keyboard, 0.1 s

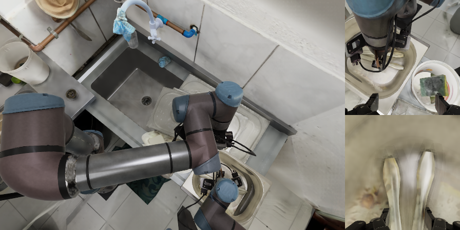R 228 958 -81, 13 99 -3, 23 0 97, 58. L 147 735 87, -3 93 -37, -100 0 8, 88. Camera 998, 0 96 29, 100 0 0

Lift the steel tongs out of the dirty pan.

R> x41
